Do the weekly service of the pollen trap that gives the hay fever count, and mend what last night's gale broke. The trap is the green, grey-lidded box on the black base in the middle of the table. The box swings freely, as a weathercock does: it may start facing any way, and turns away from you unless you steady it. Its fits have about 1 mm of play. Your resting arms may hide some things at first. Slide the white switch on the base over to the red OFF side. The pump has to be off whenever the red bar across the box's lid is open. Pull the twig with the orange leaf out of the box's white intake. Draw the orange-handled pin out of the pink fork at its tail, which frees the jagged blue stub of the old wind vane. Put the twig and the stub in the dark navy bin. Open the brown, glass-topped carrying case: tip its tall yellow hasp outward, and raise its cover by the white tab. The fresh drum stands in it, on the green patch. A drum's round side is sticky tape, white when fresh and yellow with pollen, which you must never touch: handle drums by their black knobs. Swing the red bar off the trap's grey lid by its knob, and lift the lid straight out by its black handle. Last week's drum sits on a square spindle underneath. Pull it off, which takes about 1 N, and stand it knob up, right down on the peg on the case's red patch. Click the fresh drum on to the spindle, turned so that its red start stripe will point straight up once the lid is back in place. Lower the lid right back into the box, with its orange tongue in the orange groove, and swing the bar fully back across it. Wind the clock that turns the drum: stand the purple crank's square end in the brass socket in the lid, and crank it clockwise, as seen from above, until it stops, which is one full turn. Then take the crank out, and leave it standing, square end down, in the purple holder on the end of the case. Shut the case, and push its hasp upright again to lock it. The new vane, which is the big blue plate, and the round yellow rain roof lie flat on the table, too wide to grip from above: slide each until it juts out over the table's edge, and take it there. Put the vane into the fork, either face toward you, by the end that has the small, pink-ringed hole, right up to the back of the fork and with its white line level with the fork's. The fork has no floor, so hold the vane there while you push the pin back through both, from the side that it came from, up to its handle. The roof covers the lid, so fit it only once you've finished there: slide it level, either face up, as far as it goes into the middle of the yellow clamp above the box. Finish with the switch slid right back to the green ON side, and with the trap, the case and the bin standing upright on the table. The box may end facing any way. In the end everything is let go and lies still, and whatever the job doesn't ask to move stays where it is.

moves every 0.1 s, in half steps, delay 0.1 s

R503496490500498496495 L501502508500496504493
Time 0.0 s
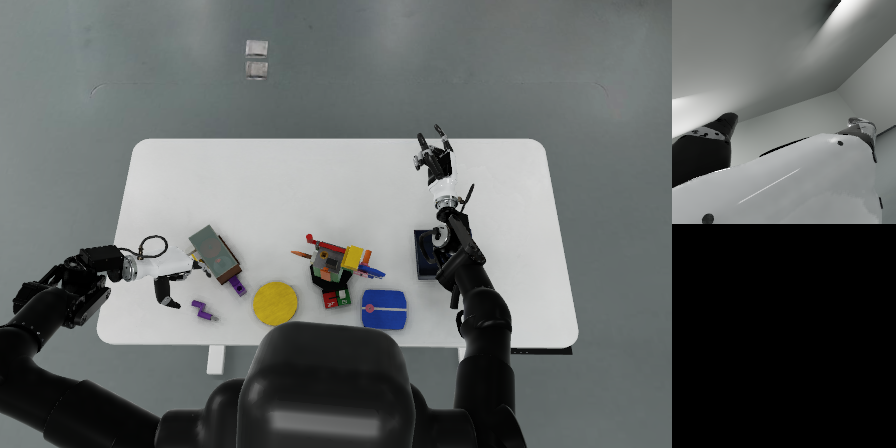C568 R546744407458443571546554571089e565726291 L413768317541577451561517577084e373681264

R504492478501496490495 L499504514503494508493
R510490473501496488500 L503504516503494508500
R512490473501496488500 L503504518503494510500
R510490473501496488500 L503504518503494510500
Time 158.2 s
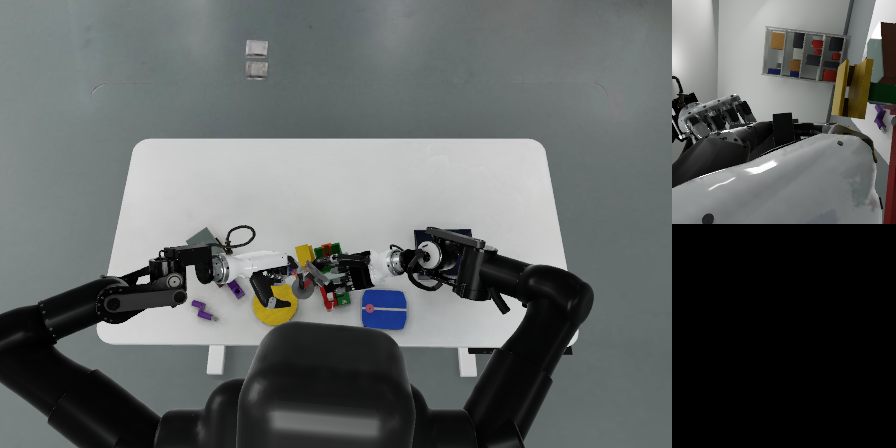C568 R483751328401489512491599511015e582689294 L474733305569547444549526583039e379676273

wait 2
L498506500
L500510500
L500512500
L500510500
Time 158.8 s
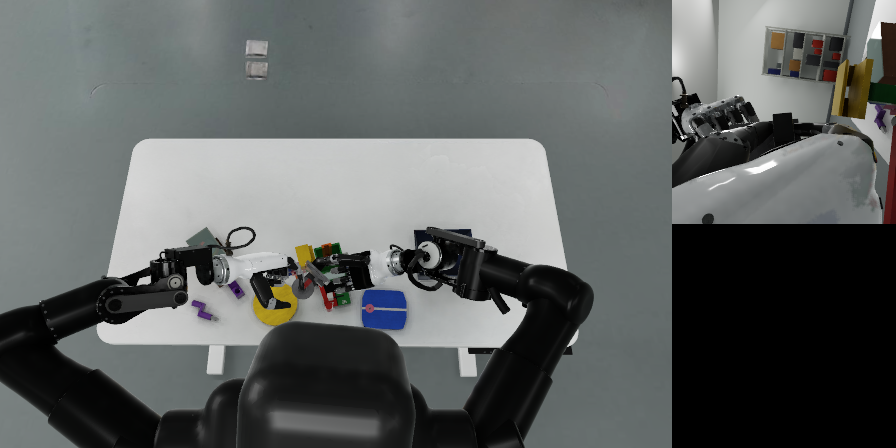C568 R483751328401489512491599511015e582689294 L474735305569547444549527583039e379676273

L500510502
L500508502
L500506500
L500506502
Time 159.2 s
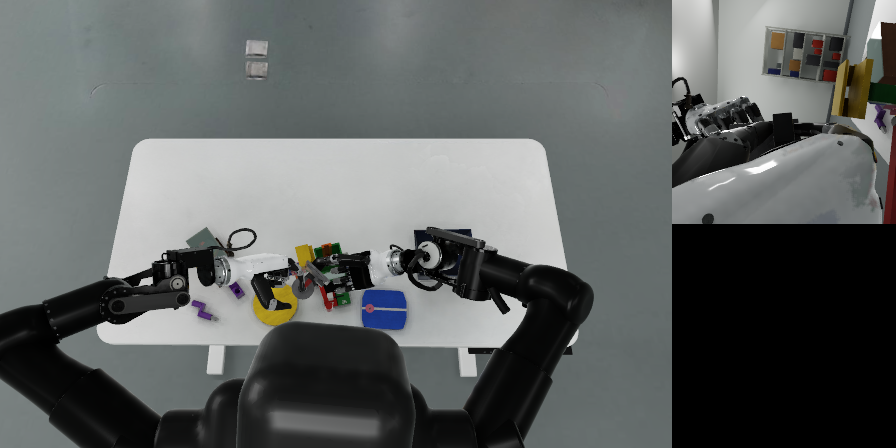C568 R483751328401489512491599511015e582689294 L474736305569547444549527583039e379677273

L500506502
L500506504
L500506504
L500504502
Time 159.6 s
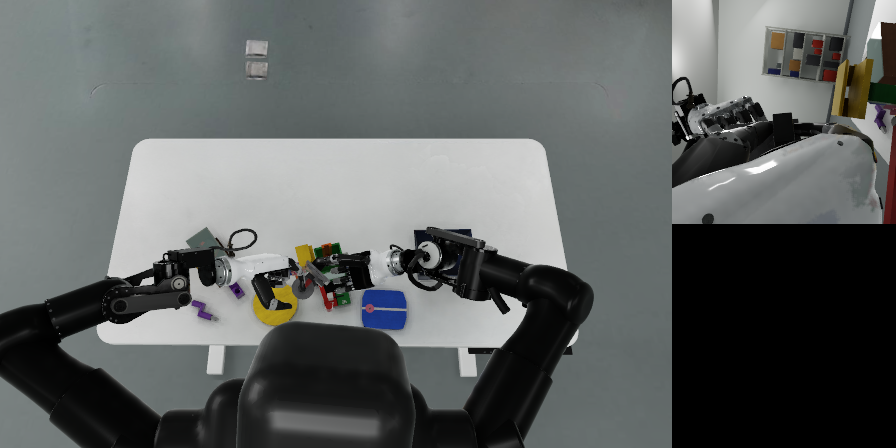C568 R483751328401489512491599511015e582689294 L474737306569547444549527583039e379678274

L500504502
L500506504
L500506504
L500506502
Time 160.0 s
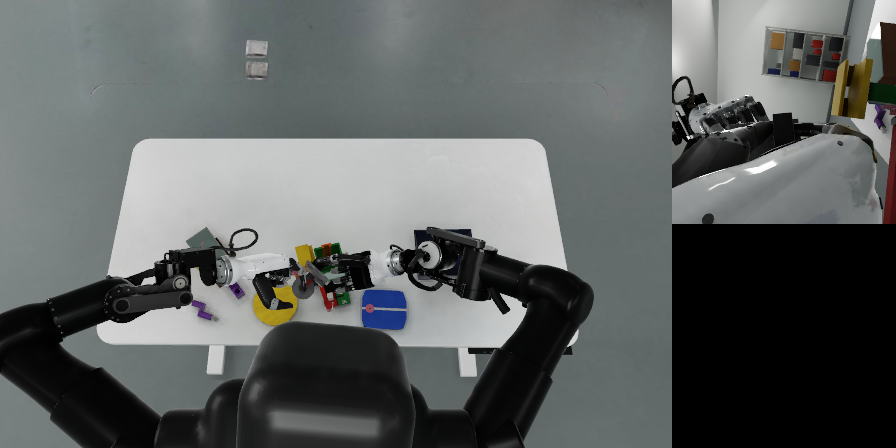C568 R483751328401489512491599511015e582689294 L475738306569547444549527583039e380678274

L500506504
L500506504
L498506504
L498506502
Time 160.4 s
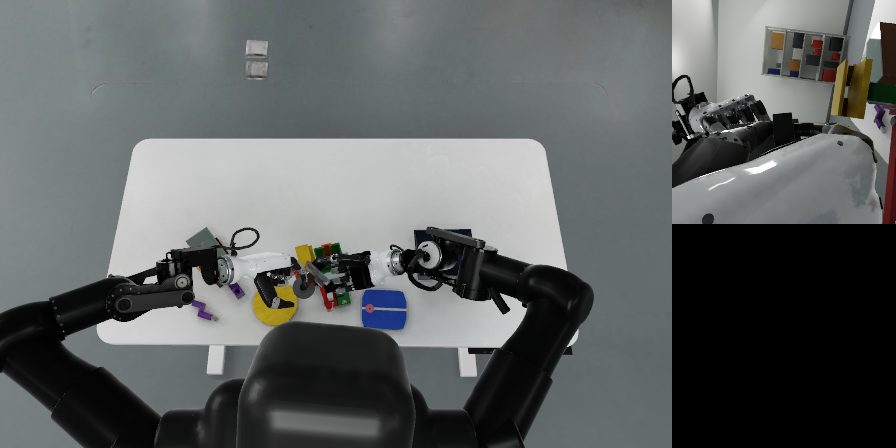C568 R483751328401489512491599511015e582689294 L475738307569547444549526583039e380678275

L498506500
L496506500
L496504500
L496504500
L496504500
L496504500
L496504500
L496504500
L496504500
L498504500
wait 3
L496490500502502502500
L494480499504506504500
L486484501512514505500
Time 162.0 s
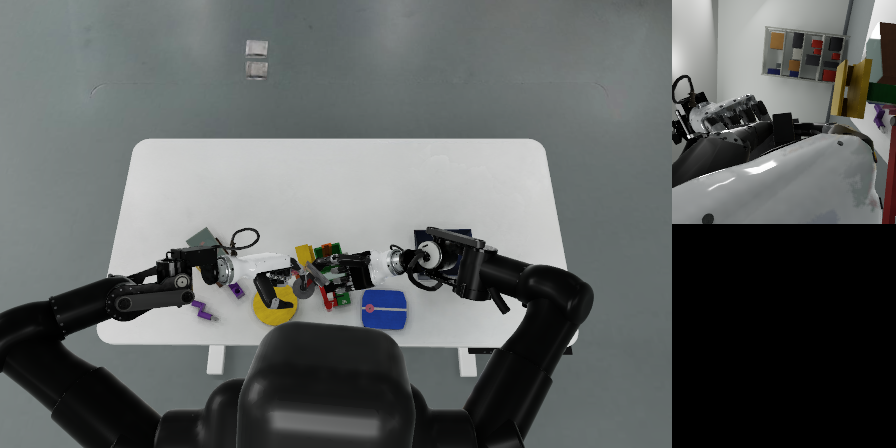C568 R483751328401489512491599511015e582689294 L474739306567548444550527582039e380678275

L480490504520520504500
L486492505516514501500
L486494503516516501500
L480496502520522504500
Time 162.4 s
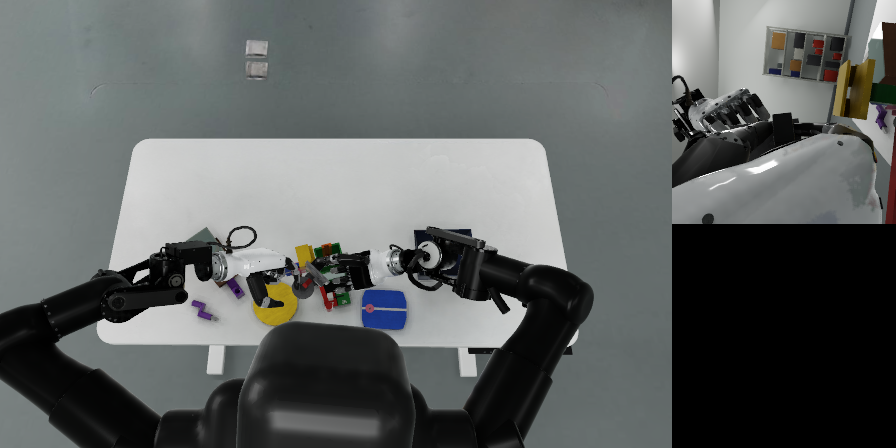C568 R483751328401489512490599511015e582689294 L470738307558557442558520579039e379677273

L484494503514514503500
L486492503514514501500
L482496503518520503500
L484496503514516503500
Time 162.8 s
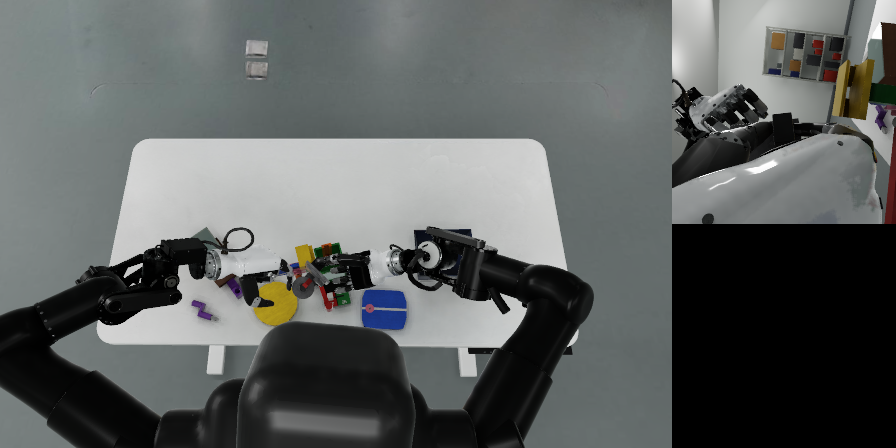C568 R483751328401489512490599511015e582689294 L466739307548566443567514573039e378676271

L488494503512514501500
L488494501514516501500
L488494501514514501500
L492492503512512501500
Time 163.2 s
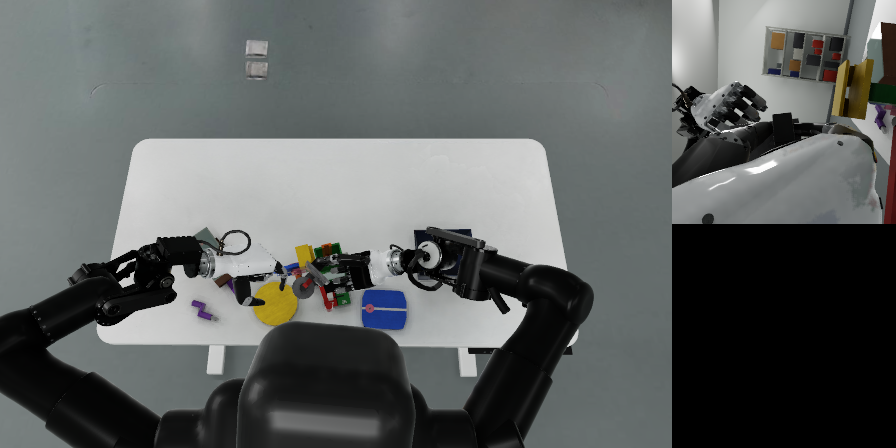C568 R483751328401489512491599511015e582689294 L462740307540573445575509566039e377676270

L492492503510510501500
L494492502510510499500
L494492500510510499500
L496494500508510499500
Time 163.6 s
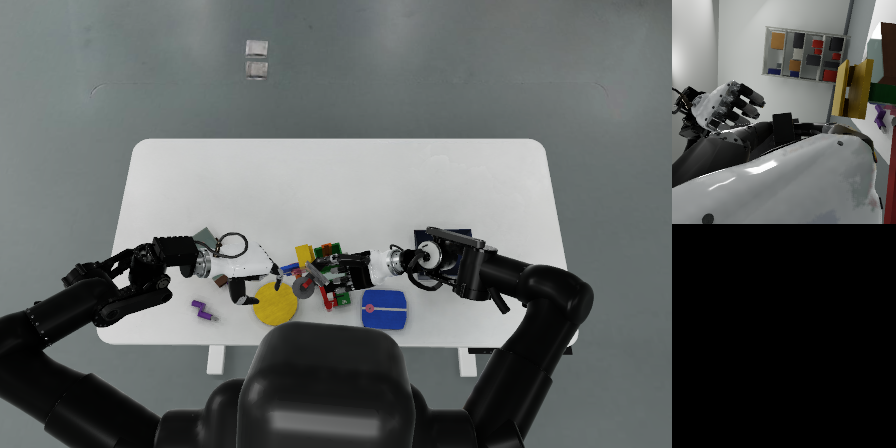C568 R483751328401489512491599511015e582689294 L459741308534578448579507561039e377675269

L496494500508508499500
L498492502508508499500
L500492498506508500500
L500492500504506500500
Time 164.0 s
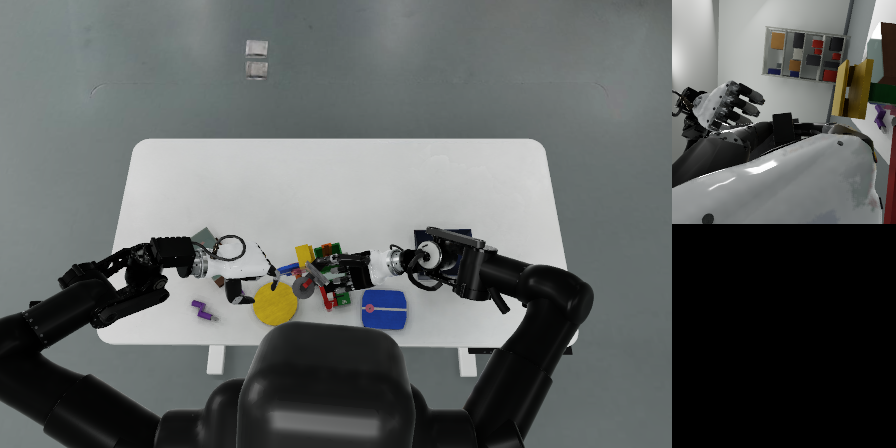C568 R483751328401489512491599511015e582689294 L457741308530581450582505557039e376675268

L500492500504506498500
L500492500506506498500
L500494500506506500500
L500494498504506500500
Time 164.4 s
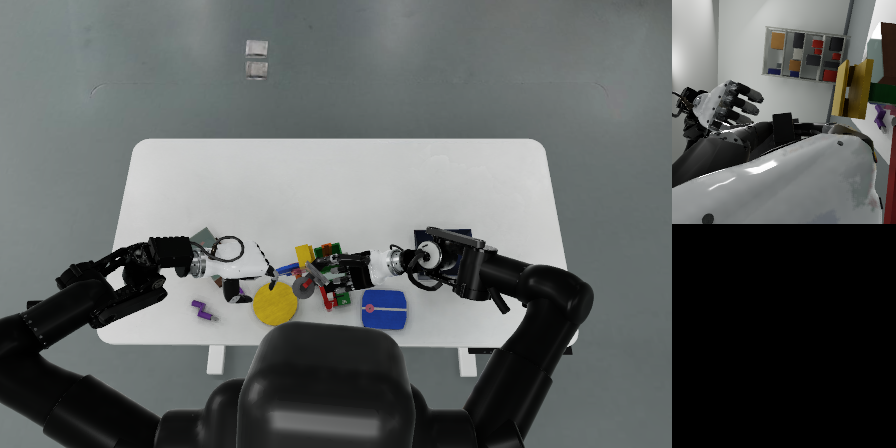C568 R483751328401489512491599511015e582689294 L456741308528583451583504555039e376674268

L502492498504506498500
L500492500506506498500
L500494500506506500500
L500494500504506500500
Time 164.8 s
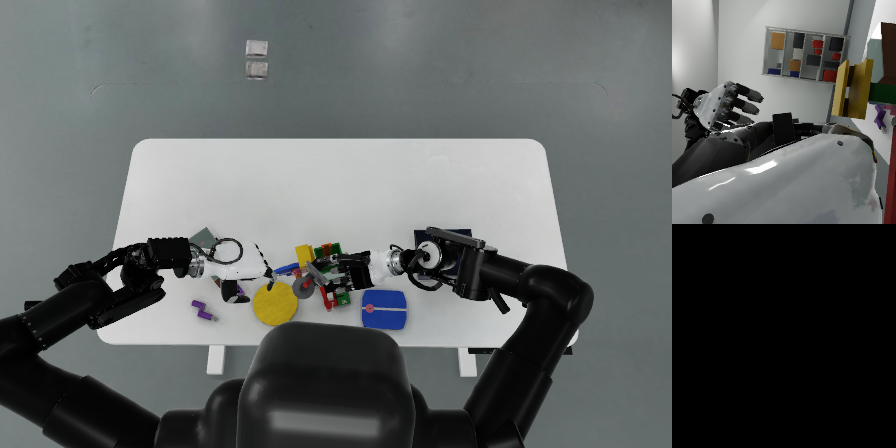C568 R483751328401489512491599511015e582689294 L455742308526584453585503552039e376674267

L500492498504508500500
L500492500506506500500
L502492500506504498500
L504492498
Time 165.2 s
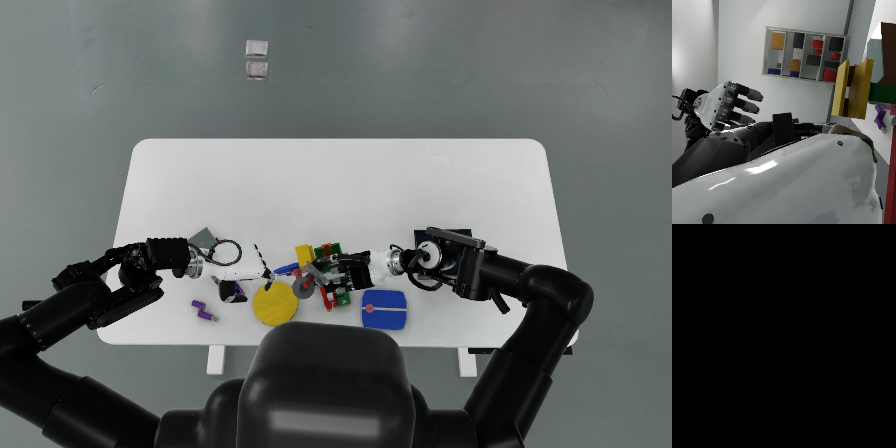C568 R483751328401489512491599511015e582689294 L453742308523586455587503550039e376674267

L506494498
L506494498
L506494498
L508494497
L508494497
L506494498
L506494498
L506494498
L506494498
L506494498
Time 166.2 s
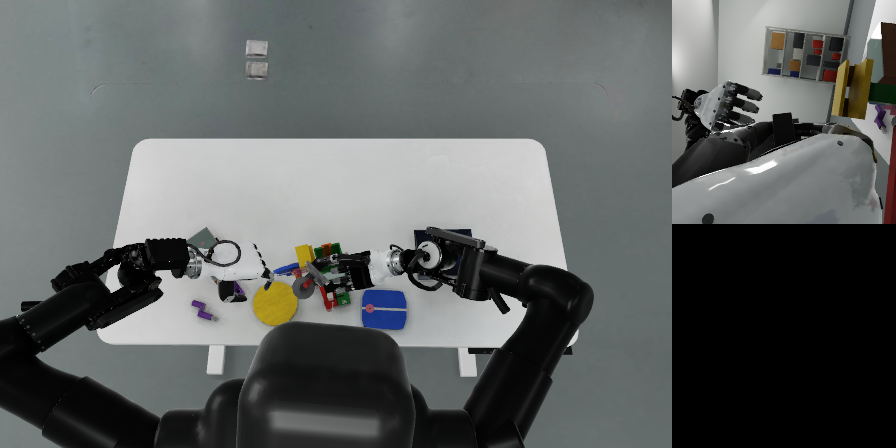C568 R483751328401489512491599511015e582689294 L453742308524586455587502549039e376674266

L506494498
L504494500
L504496500
L502496500
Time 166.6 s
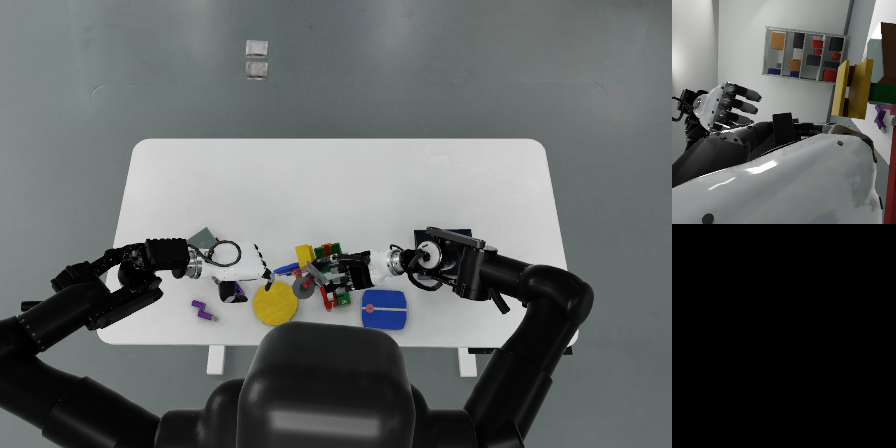C568 R483751328401489512491599511015e582689294 L454741308524586455587501549039e376674266

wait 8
R500488506516494497490
R503474512529488492490
R503464518533486489490
R503464518533486489490
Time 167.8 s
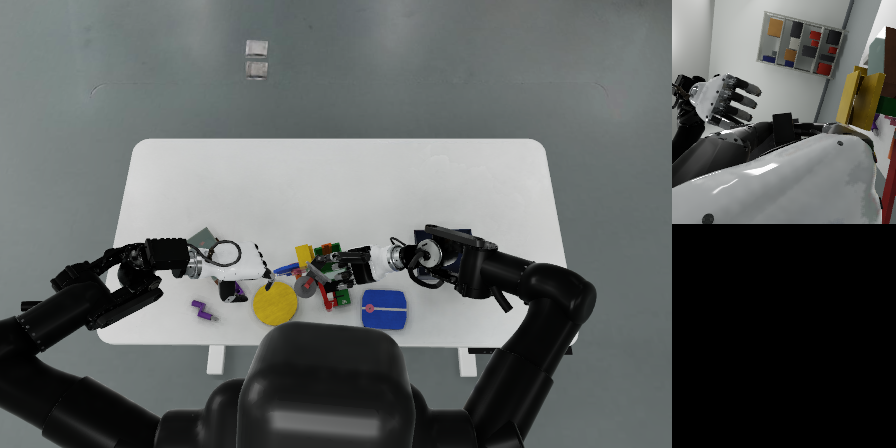C568 R484748330400493505494597524015e582686293 L454741308524586455587501549039e376674266

R503468518535486489490
R503470516535486489490
R503474516533486489490
R503478516533488489490
